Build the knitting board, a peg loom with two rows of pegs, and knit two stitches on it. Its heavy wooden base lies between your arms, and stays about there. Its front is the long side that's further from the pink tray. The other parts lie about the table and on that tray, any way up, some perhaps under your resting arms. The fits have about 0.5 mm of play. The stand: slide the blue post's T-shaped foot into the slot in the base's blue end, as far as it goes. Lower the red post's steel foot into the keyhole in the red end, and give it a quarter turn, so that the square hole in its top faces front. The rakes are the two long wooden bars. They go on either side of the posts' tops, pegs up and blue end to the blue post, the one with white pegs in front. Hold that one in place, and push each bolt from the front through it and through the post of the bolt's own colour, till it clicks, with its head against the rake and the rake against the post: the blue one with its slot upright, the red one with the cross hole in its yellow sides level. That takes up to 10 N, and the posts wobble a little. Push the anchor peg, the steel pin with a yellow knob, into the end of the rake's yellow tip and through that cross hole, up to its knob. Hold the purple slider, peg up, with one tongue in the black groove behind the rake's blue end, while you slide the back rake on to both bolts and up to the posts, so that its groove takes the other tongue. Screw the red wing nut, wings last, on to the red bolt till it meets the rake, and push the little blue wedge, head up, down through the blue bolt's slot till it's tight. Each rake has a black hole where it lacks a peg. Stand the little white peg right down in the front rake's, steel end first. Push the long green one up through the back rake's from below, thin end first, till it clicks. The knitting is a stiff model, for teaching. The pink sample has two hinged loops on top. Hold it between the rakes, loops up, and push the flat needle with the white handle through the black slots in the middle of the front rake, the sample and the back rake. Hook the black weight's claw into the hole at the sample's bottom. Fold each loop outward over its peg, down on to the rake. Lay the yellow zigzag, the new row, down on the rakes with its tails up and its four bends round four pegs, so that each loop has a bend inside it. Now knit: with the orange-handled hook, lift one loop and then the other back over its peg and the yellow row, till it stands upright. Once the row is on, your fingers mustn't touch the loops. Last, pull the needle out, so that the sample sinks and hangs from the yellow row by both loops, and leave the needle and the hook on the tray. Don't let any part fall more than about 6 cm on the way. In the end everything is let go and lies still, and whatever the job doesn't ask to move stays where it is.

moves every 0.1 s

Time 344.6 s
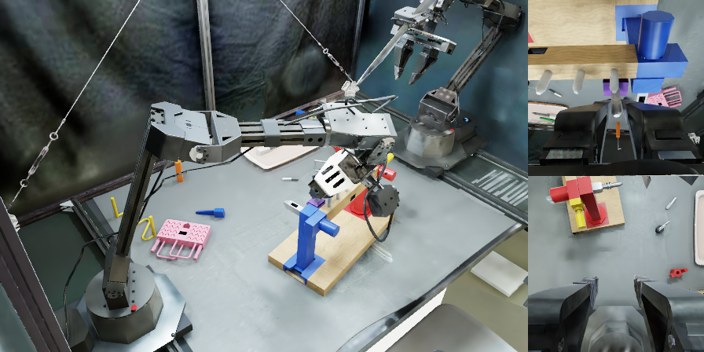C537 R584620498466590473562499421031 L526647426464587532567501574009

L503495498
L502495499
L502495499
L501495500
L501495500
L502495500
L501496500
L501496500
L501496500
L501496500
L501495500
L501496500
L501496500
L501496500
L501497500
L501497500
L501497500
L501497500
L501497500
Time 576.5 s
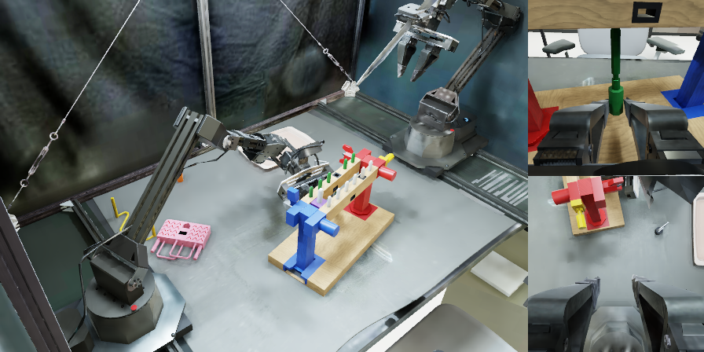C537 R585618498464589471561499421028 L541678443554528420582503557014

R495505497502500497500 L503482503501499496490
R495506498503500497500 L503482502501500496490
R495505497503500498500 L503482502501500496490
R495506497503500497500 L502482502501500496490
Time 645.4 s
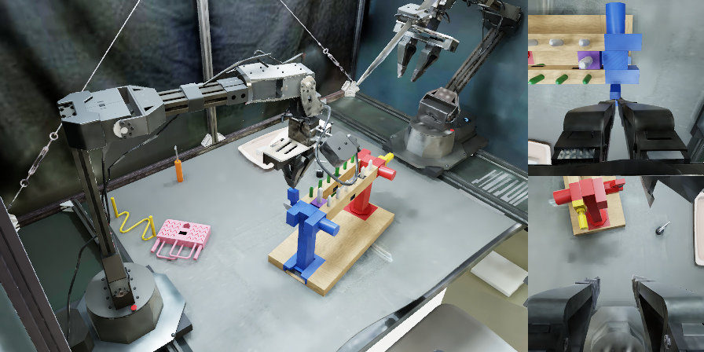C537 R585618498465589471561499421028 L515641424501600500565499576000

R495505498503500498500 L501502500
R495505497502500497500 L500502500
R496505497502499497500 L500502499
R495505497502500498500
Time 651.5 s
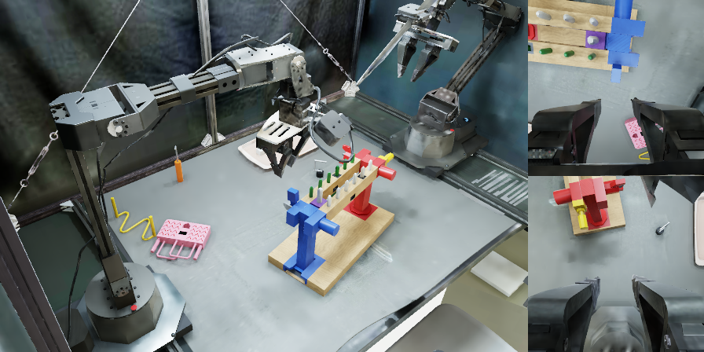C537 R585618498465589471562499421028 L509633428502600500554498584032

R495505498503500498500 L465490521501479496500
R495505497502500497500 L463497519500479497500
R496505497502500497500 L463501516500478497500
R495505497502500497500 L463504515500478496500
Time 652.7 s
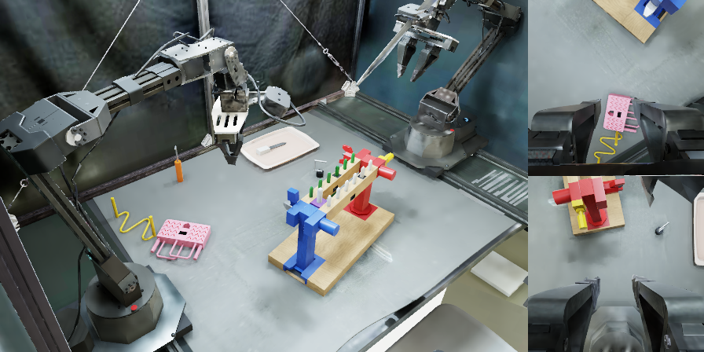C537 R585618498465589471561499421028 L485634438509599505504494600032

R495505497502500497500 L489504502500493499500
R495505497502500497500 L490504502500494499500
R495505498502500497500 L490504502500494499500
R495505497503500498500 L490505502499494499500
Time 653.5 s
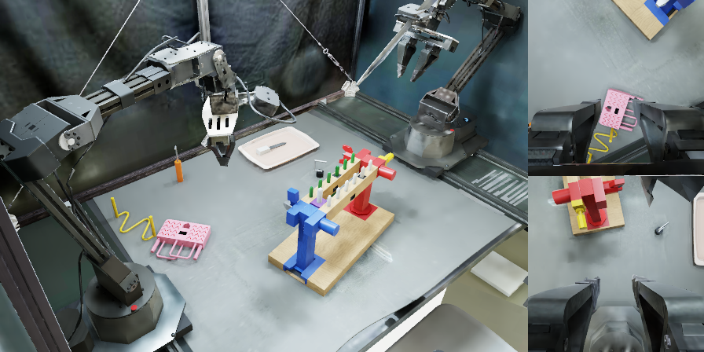C537 R585618498465589472561499421028 L480635439510599507494494600032

R495505497502500497500 L498502500
R495505498502500498500 L498501500
R495505498503500498500 L498502500
R495505498503500498500 L498501500
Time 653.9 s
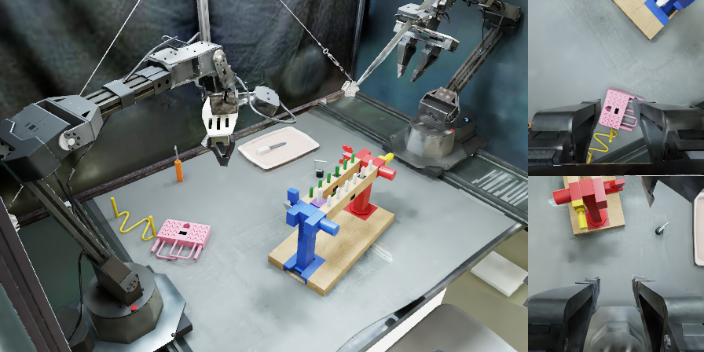C537 R585618498465589471561499421028 L480635439510599507494494600032

R495505497502500497500 L498502500
R495505497502500497500 L498501500
R495505497502500497500 L498502500
R495505497503500498500 L498501500
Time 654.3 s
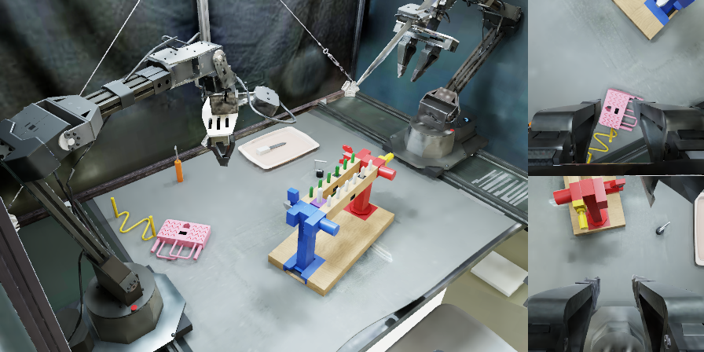C537 R586618498465589471561499421028 L480635439510599507494494600032

R495505498503500498500 L498502500
R495505497503499498500 L498502500
R495505497502500497500 L486507501500492499500
R496505497502500497500 L474512502500484498500
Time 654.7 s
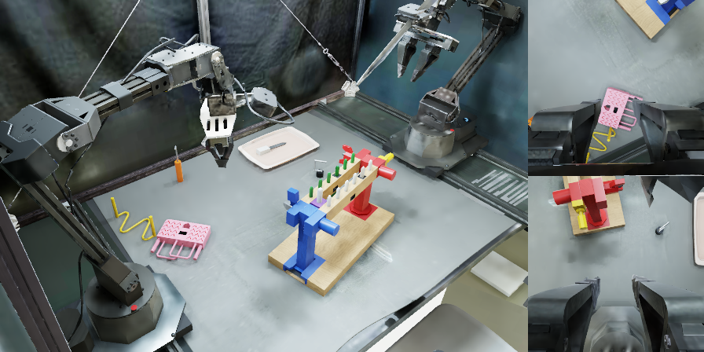C537 R586618498465589471561499421028 L478637439510599507489494599032

R495505497503500498500 L467515503500479497500
R495505498503500498500 L466517502500478497500
R495505497502499498500 L467520500500478497500
R495505497502500497500 L468521498500478497500
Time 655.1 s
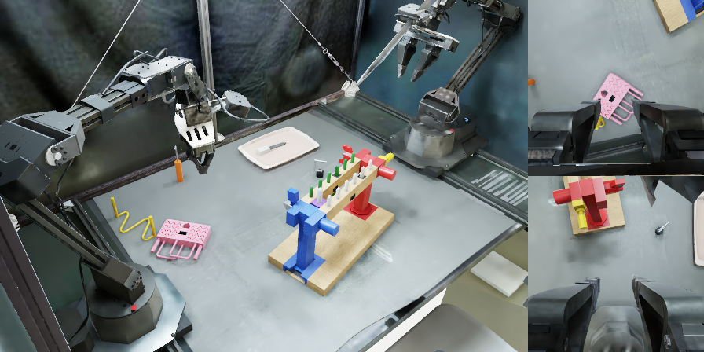C537 R586618498465589471561499421028 L466642439511599511463494593032

R495505498502500497500 L469523497500478497500
R495505498503500498500 L470523496501478497500
R495505498503500498500 L471525494501479497500
R495505498503500498500 L472526493500479497500
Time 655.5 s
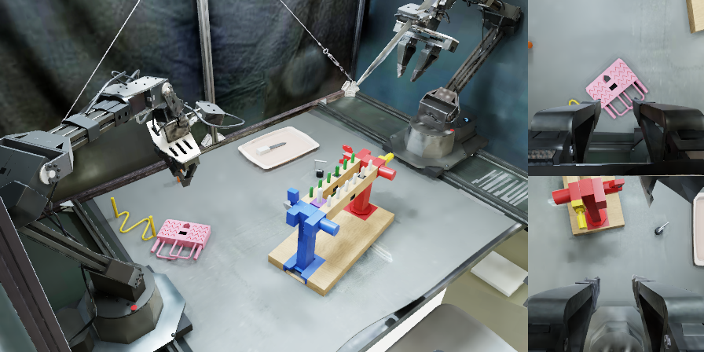C537 R585618498464589472561499421028 L456649438511598516439494579032

R496505497502500497500 L472528492500478497500
R495505497502500497500 L473529491500478497500
R495505497502500497500 L474530489501478497500
R495505497502500497500 L476532488500479497500
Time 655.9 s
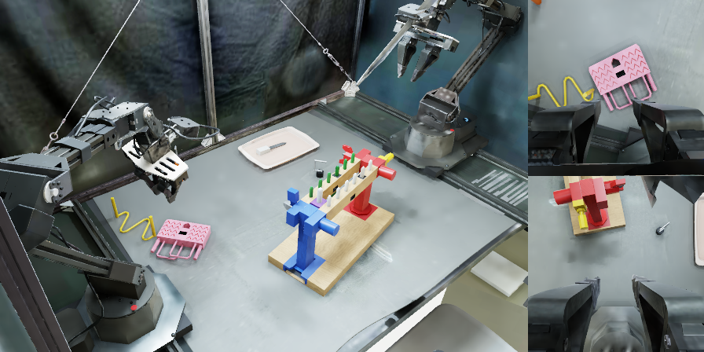C537 R586618498465589471561499421028 L447658434510597521420495560032

R495505497503500498500 L477534487500479497500
R495505498503500498500 L478535486500478497500
R495505497502500498500 L486524491500486498500
R496505497502500497500 L489523492500488498500
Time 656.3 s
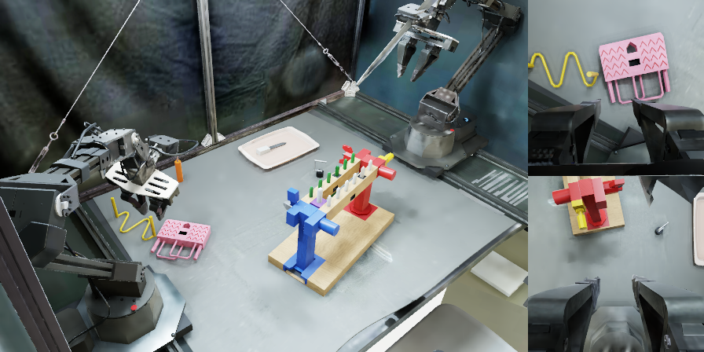C537 R585618498465589471561499421028 L441668431508596525409497541032

R495505498503500497500 L490525491500488498500
R495505497503500498500 L489525490500488498500
R495505497502500498500 L491520492499491499500
R495505497502500498500 L494518494499493499500
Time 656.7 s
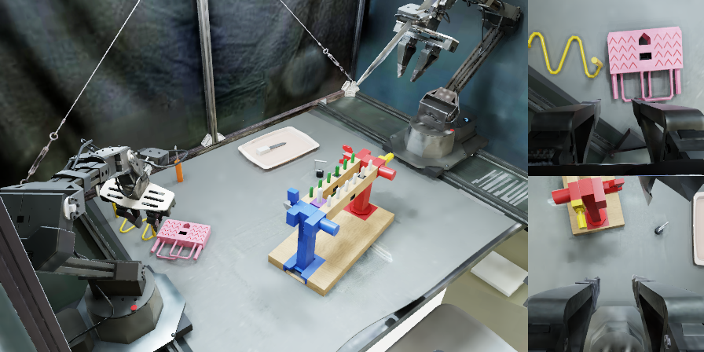C537 R585618498464589472561499421028 L438674428507596527404499530032

R495505497502500498500 L496516495499495500500
R495505497502499497500 L496515495498496500500
R495505498502500497500 L497514495498497500500
R495505498502500498500 L497514496498497500500
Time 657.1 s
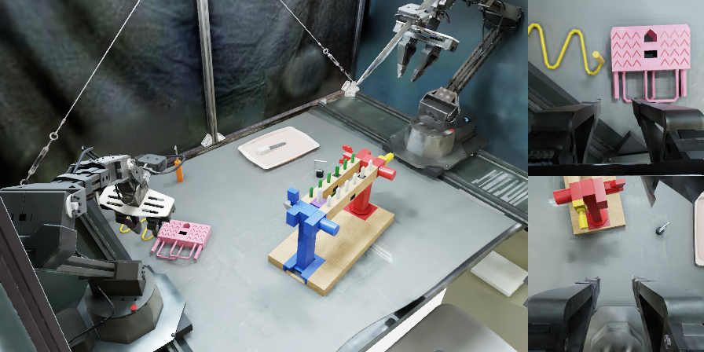C537 R585618498465589471561499421028 L437678428507596529403499525032

R495505497503500498500 L497514496498497500500
R495505497503500498500 L497514495498497500500
R496505497502500497500 L497512495498498500500
R495505497502500497500 L498509496
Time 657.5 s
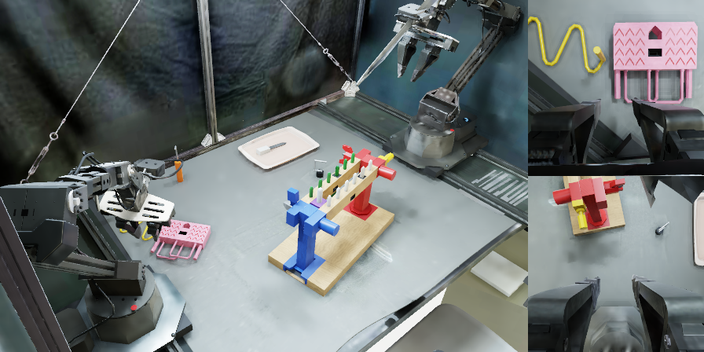C537 R586618498465589471561499421028 L437680427506595529403499523032

R495505497502500498500 L498507496
R495505498503500498500 L498505496
R495505497503500498500 L498505496
R495505498503500498500 L498505497
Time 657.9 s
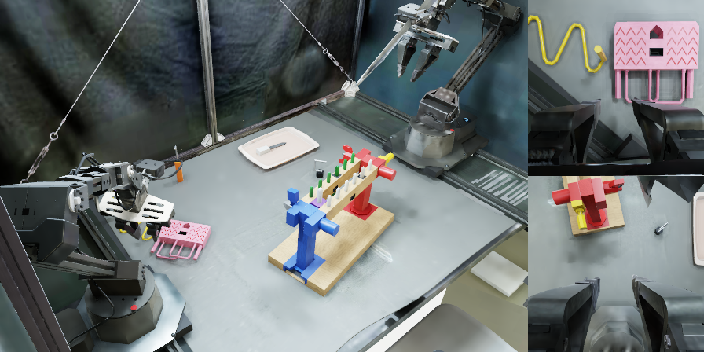C537 R585618498464589472561499421028 L436681427506595529403499523032

R496505497502499497500 L498505496
R495505497502500497500 L499505497
R495505498502500497500 L499505496
R495505498503500498500 L499505496
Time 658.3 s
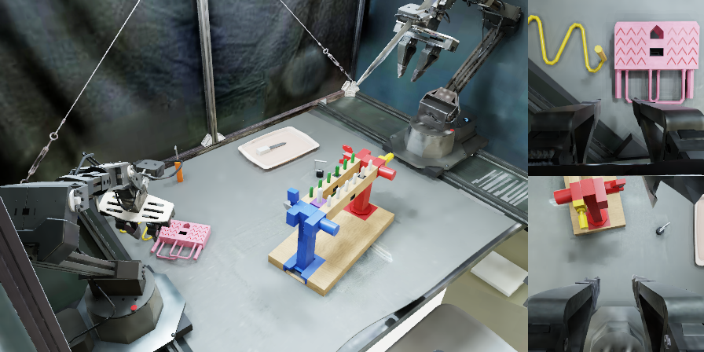C537 R586618498465589471562499421028 L436681427506595529403499523032

R495505498503500498500 L499505497
R495505497503500498500 L499505497
R495505497502500497500 L499505497
R496505497502500497500 L499505496
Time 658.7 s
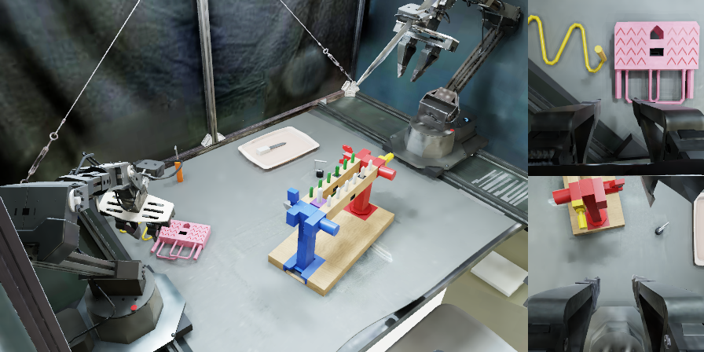C537 R585618498465589471561499421028 L436681427506595529403499523032

R495505497502500497500 L499505496
R495505498503500498500 L499505496
R495505498503500498500 L499505496
R495505497503500497500 L499512498
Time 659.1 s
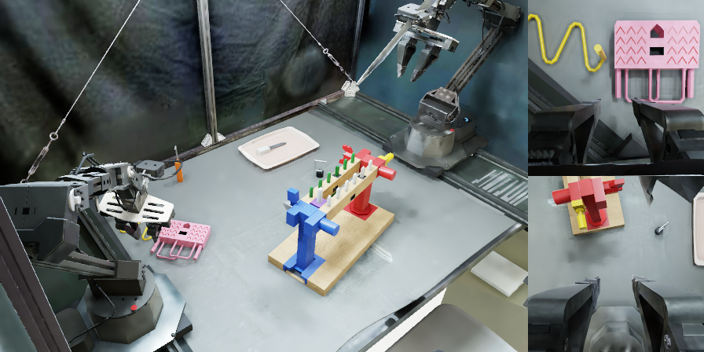C537 R585618498465589472561499421028 L436681427506596529403499523032

R495505497502500497500 L500517501
R495505497502500497500 L500514501
R495505497502500498500 L500514500
R495505497503500498500 L501514500
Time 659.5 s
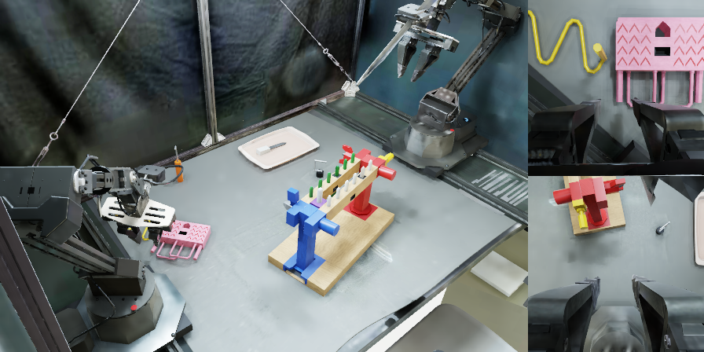C537 R586618498465589471561499421028 L436685428505596528402499522032

R495505498503500498500 L501514500
R495505497502500498500 L501511500
R495505497502500498500 L501510499
R495505497502500498500 L501510499
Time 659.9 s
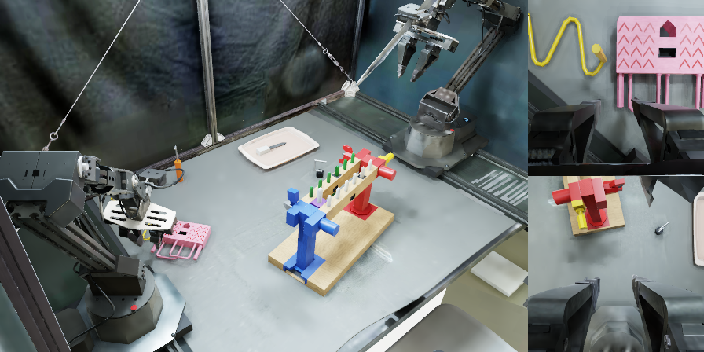C537 R585618498465589472561499421028 L436688429505596528402499521032

R495505498502500497500 L501511499
R495505497502500498500 L501511500
R495505498503500498500 L501509498
R495505498503500498500 L501506497
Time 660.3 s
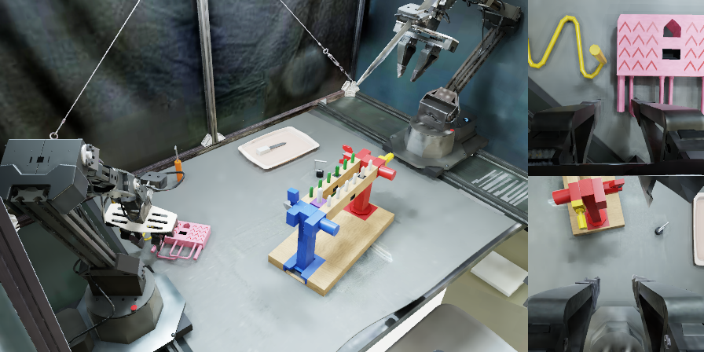C537 R585618498464589472561499421028 L436691430505596528402499521032

R495505497502500498500 L501504497
R496505497502500497500 L501503497
R496505497502500497500 L501503497
R496505497502500497500 L501503497
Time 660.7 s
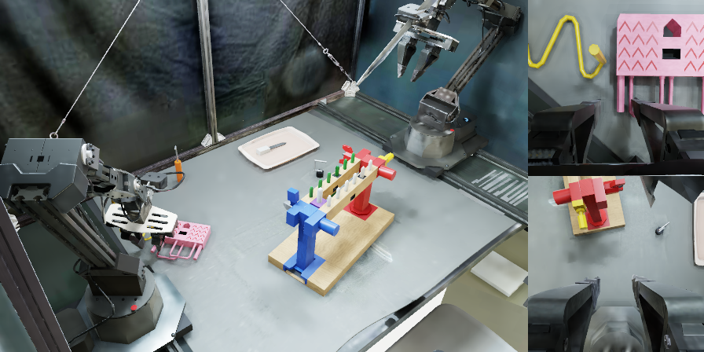C537 R585618498465589471561499421028 L436691430505596528402499521032

R496506497503500497500 L501503497
R495505498503500498500 L500503497
R495505498503500498500 L500503497
R495505497502500497500 L500503497
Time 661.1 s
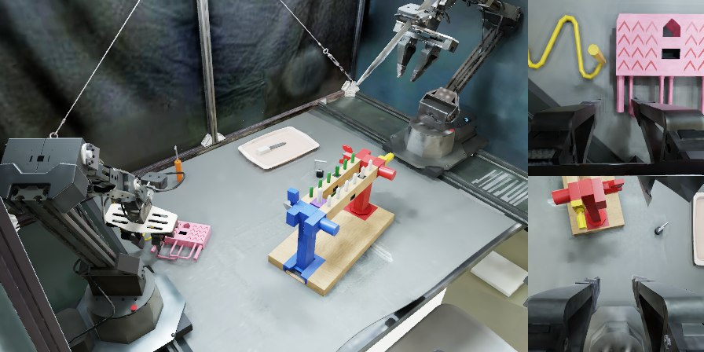C537 R585618498464589472561499421028 L436691430505596528402499522032

R496505497502500497500 L500503497
R495505497502500498500 L500503497
R495505498503500498500 L500502498
R495505497502500498500 L500502498
R495505497502500497500 L500502498
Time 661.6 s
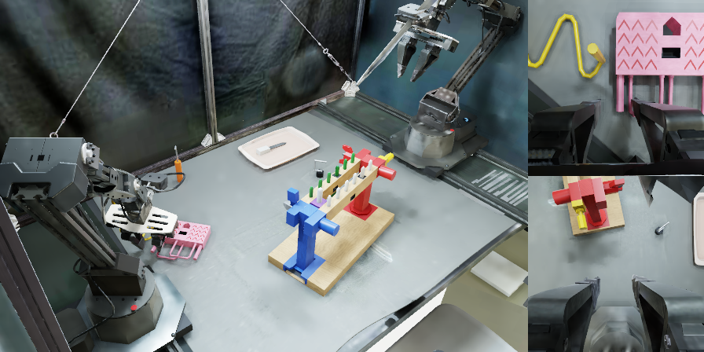C537 R585618498465589471561499421028 L436691430506596528402499522032

R495505497502500498500 L500502498
R495505498503500498500 L500502498
R495505498503500498500 L500502498
R496505497502500497500 L500502498
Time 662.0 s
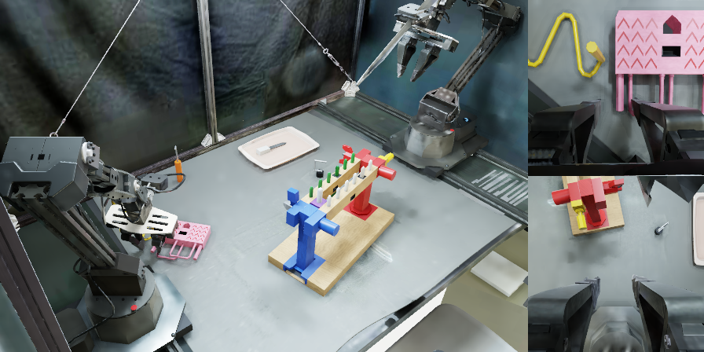C537 R585618498464589472561499421028 L436691429506596528402499522032

R496505497502500497500
R495505497502500497500
R495505497503499498500 L500500499499500500468
R495505497503499498500 L500500499499500500468
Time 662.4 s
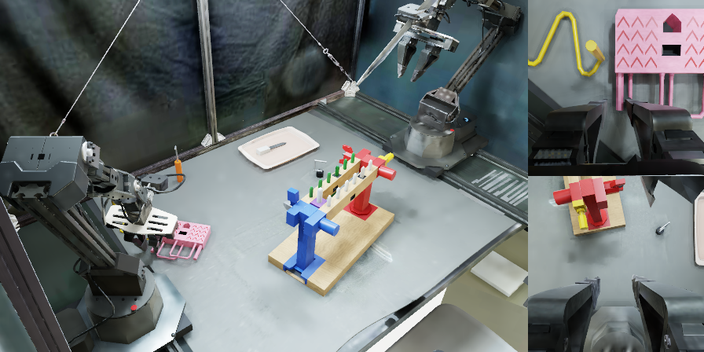C537 R585618498465589471561499421028 L436692429506596527402499522013

R495505497502500498500 L500500500500500500482
R495505497502500497500 L500500501500500500494
R495505498502500498500 L500500501500500500494
R495505498503500498500 L500499500500500500494
